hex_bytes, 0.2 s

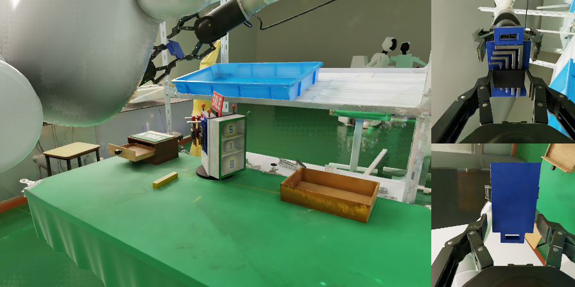R -127 -26 960, -85 46 24, 45 89 -11, 71. L -133 -16 992, 88 -46 -10, 45 89 -13, 46. Camera 422, 0 28 96, 100 0 0

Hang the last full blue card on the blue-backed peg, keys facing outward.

7FD7F57AE8087FB7F63E7803808801800800800A73
